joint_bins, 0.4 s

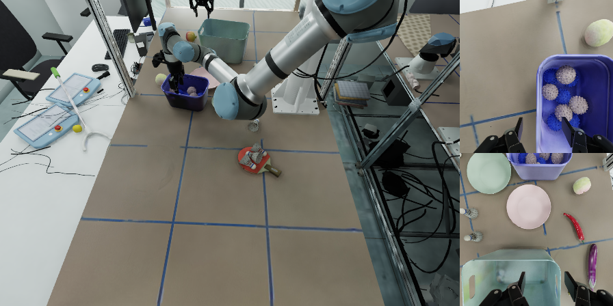R joints 63 -57 110 -119 128 -44, 558 -346 316, 0 -1 -100, 98 -19 0, 70. L joints -50 -146 -69 -89 -124 -39, 652 128 170, 0 0 -100, -22 -98 0, 69. Camera 369 1119 988, 0 -58 -82, -100 -2 1

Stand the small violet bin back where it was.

128 128 128 128 128 128 204 128 128 128 128 128 128 204
